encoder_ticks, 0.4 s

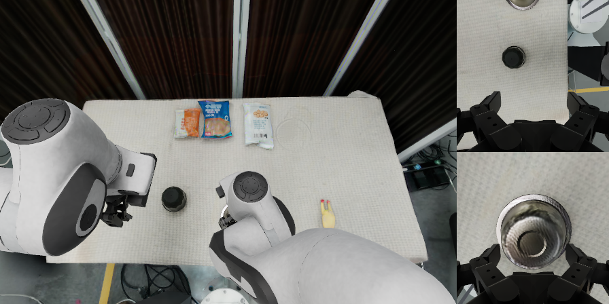R joints 33 8 1 -150 0 158 -45, 357 -9 58, -1 0 -100, 56 -83 0, 85. L joints -1 -40 0 -153 0 113 45, 334 248 305, -1 0 -100, -100 1 1, 85. Camera 208 24 882, 41 3 -91, 10 -99 1
2428,2141,2056,340,2052,3843,1534,85,2038,1597,2054,311,2052,3329,2563,85

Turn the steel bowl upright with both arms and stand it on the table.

2430,2174,2056,355,2050,3865,1540,85,2038,1597,2054,311,2052,3329,2563,85
